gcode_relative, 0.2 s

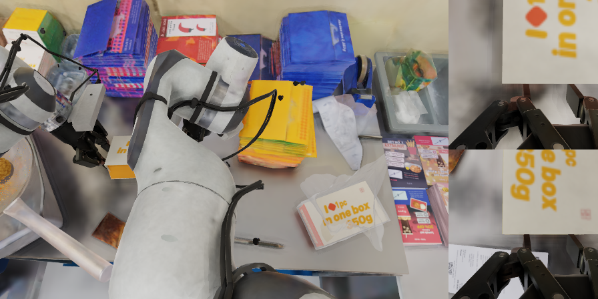R 450 121 54, -26 41 -88, 97 9 -24, 46. L 436 317 38, -19 -40 -90, -97 -8 24, 46. Camera 152 3 753, 41 1 -91, 4 -100 1

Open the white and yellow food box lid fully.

T1 G91 G1 X2.7 Y-14.2 Z-4.3 A-1.3 B-0.3 C-0.3 S45.9
T2 G91 G1 X0.5 Y12.8 Z-2.5 A1.0 B-0.1 C0.0 S45.4
